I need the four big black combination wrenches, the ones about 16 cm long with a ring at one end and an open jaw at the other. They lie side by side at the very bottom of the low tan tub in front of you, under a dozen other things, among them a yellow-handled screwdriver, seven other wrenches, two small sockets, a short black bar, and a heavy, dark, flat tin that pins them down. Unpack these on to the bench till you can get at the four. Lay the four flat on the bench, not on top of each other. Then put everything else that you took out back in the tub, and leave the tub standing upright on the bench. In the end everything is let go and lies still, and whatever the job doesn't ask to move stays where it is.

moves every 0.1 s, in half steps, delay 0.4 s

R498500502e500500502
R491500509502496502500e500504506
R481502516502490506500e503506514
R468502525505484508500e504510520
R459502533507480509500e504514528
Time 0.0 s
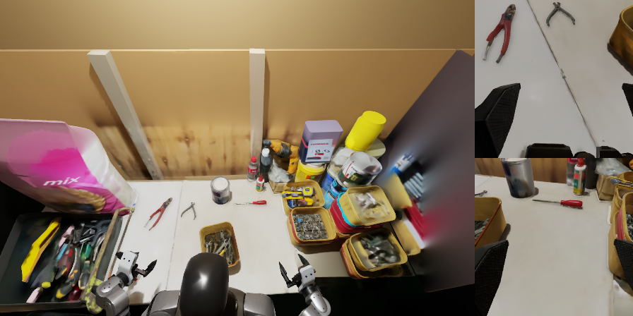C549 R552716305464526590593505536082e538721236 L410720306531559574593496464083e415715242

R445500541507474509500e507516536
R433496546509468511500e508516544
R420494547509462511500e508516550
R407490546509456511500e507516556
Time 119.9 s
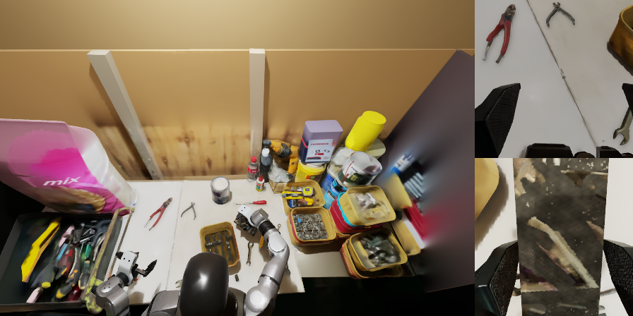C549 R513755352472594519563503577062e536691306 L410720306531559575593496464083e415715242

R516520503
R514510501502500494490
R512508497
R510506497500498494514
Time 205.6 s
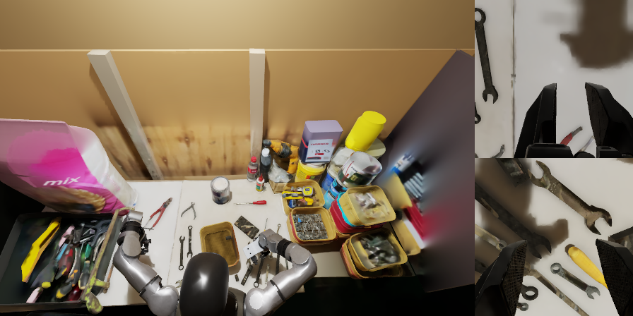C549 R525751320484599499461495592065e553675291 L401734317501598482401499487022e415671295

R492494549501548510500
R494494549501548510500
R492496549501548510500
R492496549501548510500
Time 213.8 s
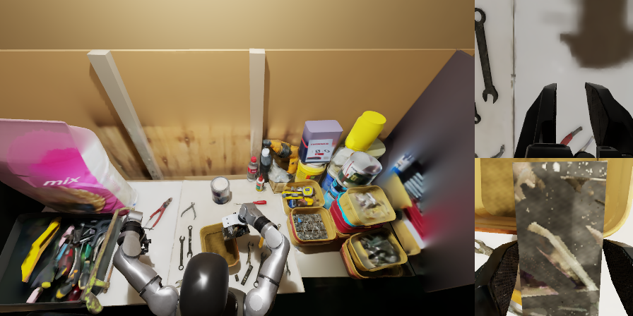C549 R497737337469594487467502594062e534676307 L401734317501598482401499487022e415671295

R452504450498454500490
R458516455498454500490
R463528459498454500490
R476546474498454502490
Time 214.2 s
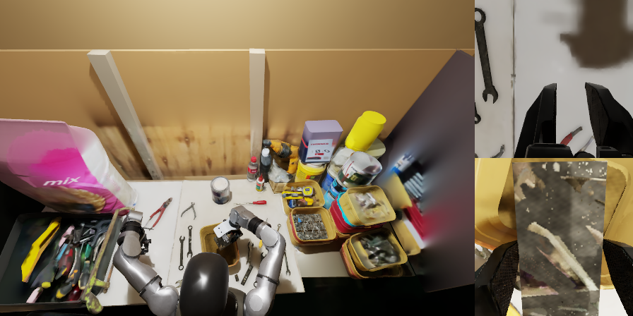C549 R490738329474594479442503581062e530676308 L401734317501598482401499487022e415671295

R491558487498456502490
R500568496500462500490
R504572500500468500490
R506566502500480498490
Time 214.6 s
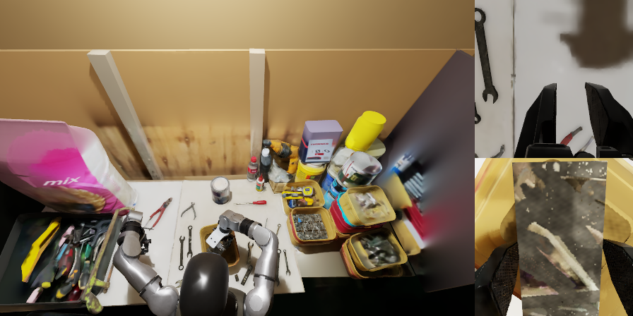C549 R482742321482594471419503559062e524680310 L401734317501598482401499487022e415671295

R508556501500492500490
R508536499
R504522496
R499512492498498498514
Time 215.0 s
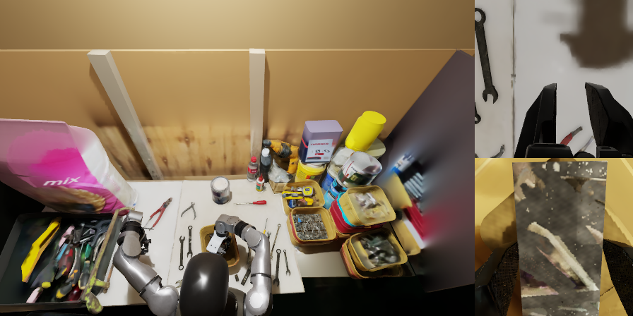C549 R481752321487594468409502542062e519688310 L401734317501598482401499487022e415671295

R499510492496498498510
R503510490496500498507
R503510490
R503508488
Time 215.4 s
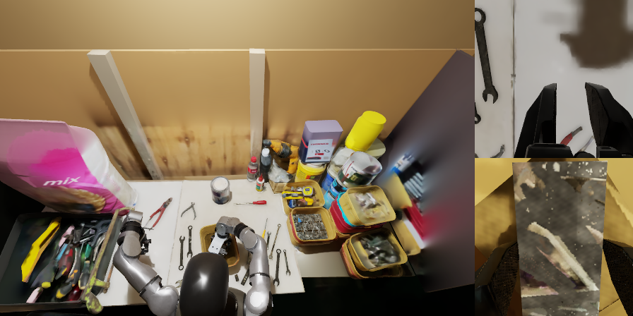C549 R482757322487594469409501541063e516693310 L401734317501598482401499487022e415671295

R501508488
R501478488
R501448492
R511428485500502498500
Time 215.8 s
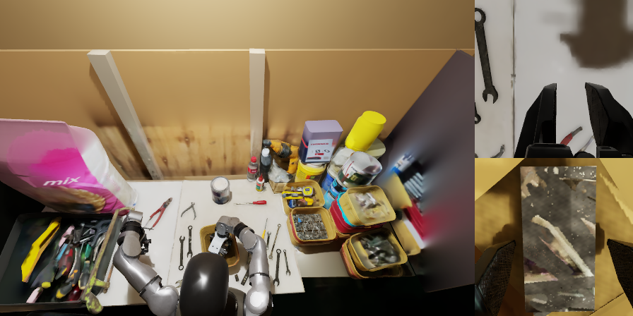C549 R482757323487594470409501541071e516692310 L401734317501598482401499487022e415671295

R516426479502504500500
R512454475
R499482482
R491496491
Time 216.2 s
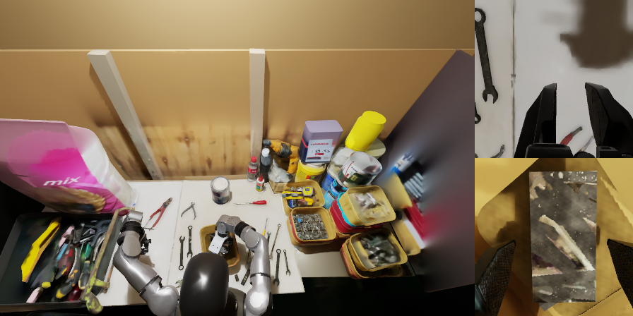C549 R483752322489595469409502541071e519689310 L401734317501598482401499487022e415671295

R494496498
R494496500
R494496500
R496496502
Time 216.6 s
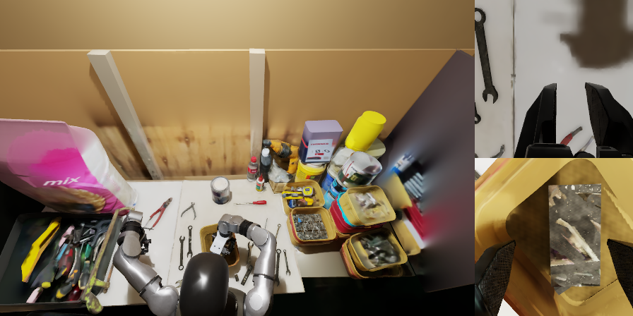C549 R486745319490595470409503542071e524681310 L401734317501598482401499487022e415671295

R496496500
R498498502
hold
hold
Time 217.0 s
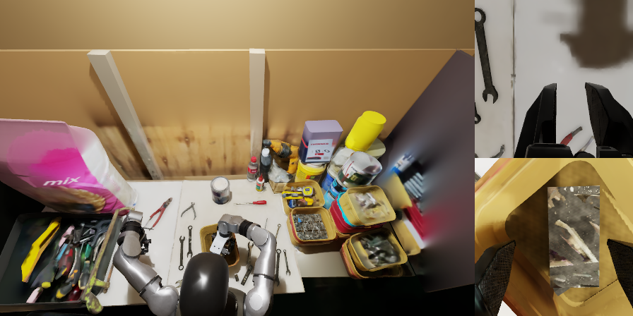C549 R485745319489595469409503542071e524681310 L401734317501598482401499487022e415671295

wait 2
R513490491502502498500
R525480484504502498500
R546482468506504496500
R561492455504504496500
R559498457504502494500
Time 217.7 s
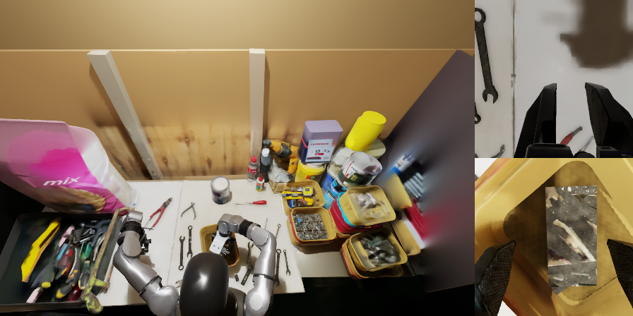C549 R485745319488595470410502543071e525680310 L401734317501598482401499487022e415671295

R559502455504500494460
R565504455505500494460
R565506455505502494472
R564508453505500494491
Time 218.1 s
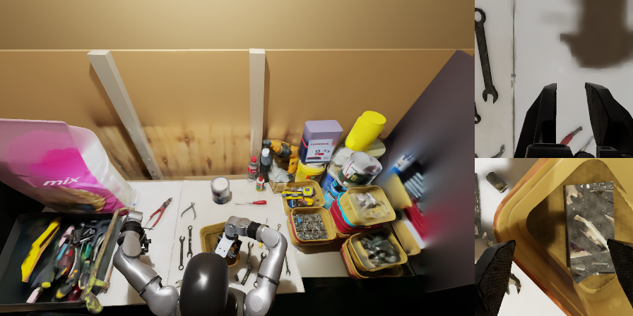C549 R493741316487596474412501547071e533675306 L401734317501598482401499487022e415671295

R566508452505502494500
R559508459504500496500
R547518462502498496500
R537526467502498496500
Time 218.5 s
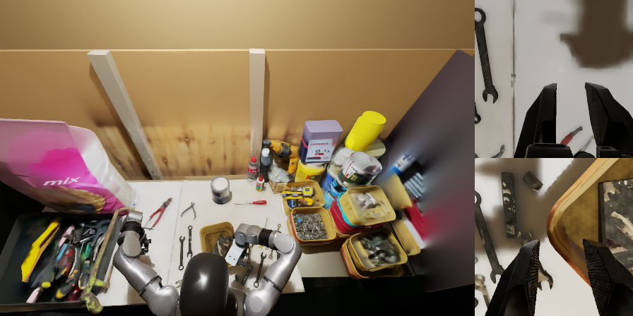C549 R504740309489597478414501550032e543671300 L401734317501598482401499487022e415671295

R532526469
R520528476500500496500
R511530481
R505530486500500496500
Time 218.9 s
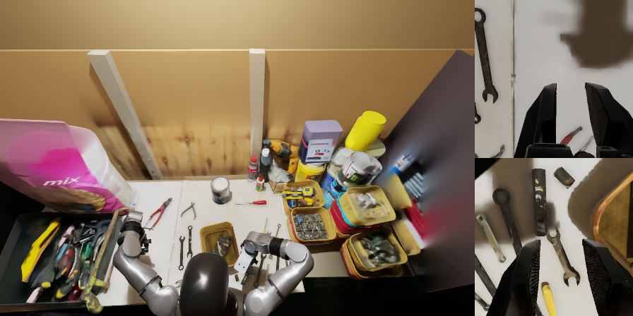C549 R514741303490598483415501553031e551670293 L401734317501598482401499487022e415671295

R505526488
R505522488
R505520486
R503520486498500496500
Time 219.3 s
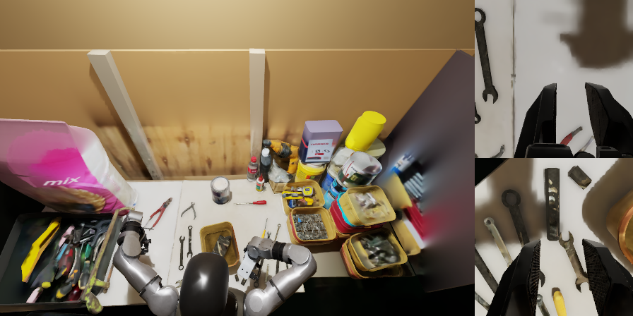C549 R516745301491598484415501553031e552671291 L401734317501598482401499487022e415671295

R503520486
R505518486
R505512488
R505508488
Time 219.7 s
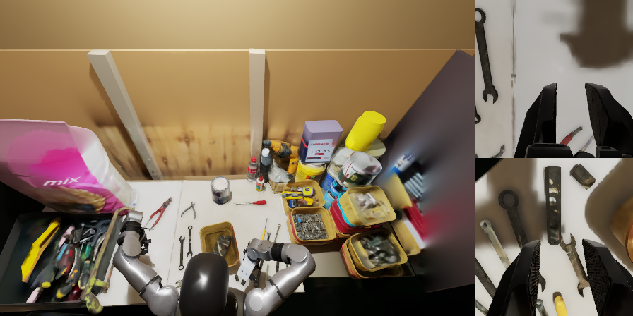C549 R516748301492598485416501554031e552672292 L401734317501598482401499487022e415671295

R505508488
R505508488
R503506488
R501504490
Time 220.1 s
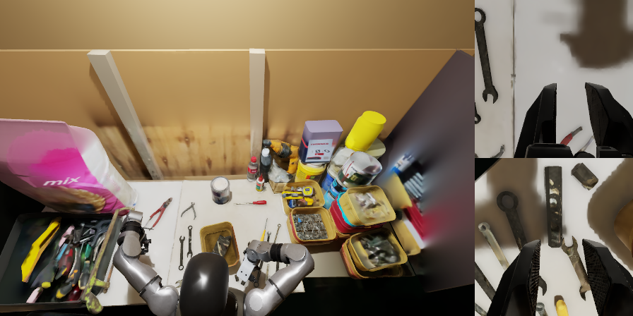C549 R516749301492599485416501555031e551673293 L401734317501598482401499487022e415671295

R502502494
R502502498
hold
hold
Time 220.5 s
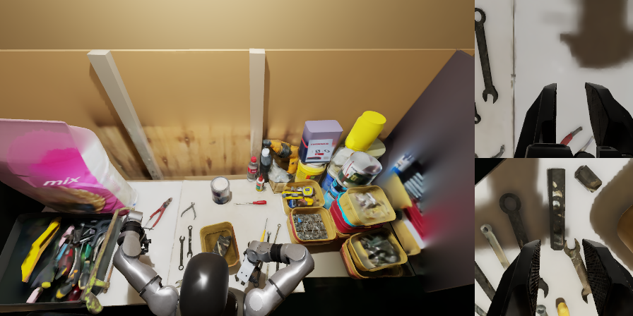C549 R516750300493598484416502554031e551673293 L401734317501598482401499487022e415671295

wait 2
R498524496
R495550490502498500500
R495562492
R498558498
R498542504
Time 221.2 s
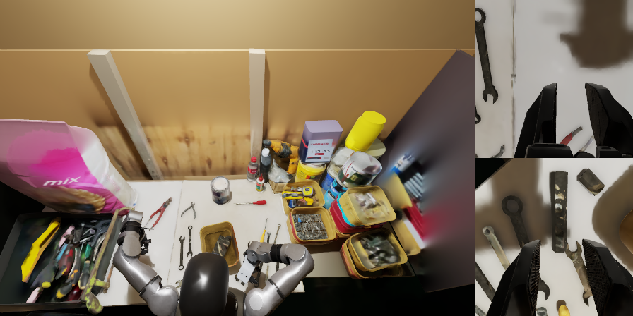C549 R516751299493598483416503554031e551674294 L401734317501598482401499487022e415671295

R500532504
R500520504
R500516502
R502508502502500500476
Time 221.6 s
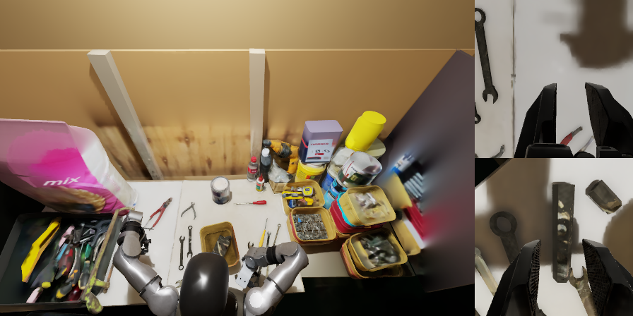C549 R515761296493598483415503552031e549681298 L401734317501598482401499487022e415671295

R502504502500500500476
R502500502500500500487
R502500502500502500491
R502500500500502500491
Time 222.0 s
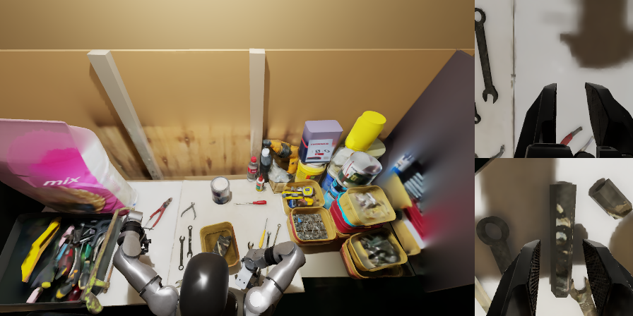C549 R515764297493598484415503553026e548683299 L401734317501598482401499487022e415671295

R502502502500502500491
R502470502
R502440502
R490404501
